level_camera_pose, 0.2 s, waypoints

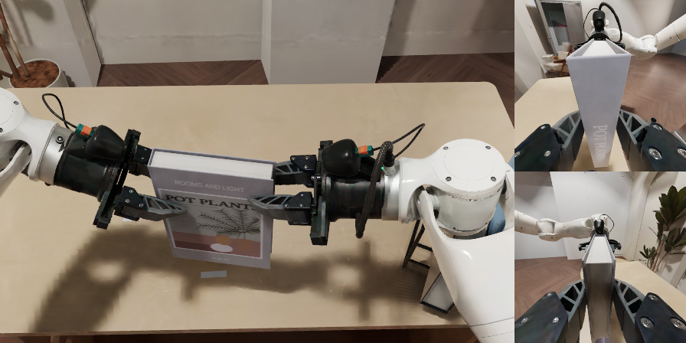R -5 523 372, -97 21 14, 14 0 99, 30. L -105 563 387, 91 40 -12, -14 2 -99, 31. Camera 831, 0 79 61, 100 0 0
R499631343403521514514500599030 L474641347591540488486502401031

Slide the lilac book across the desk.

R499631343403521514514500599060 L474641347591540488486502401000
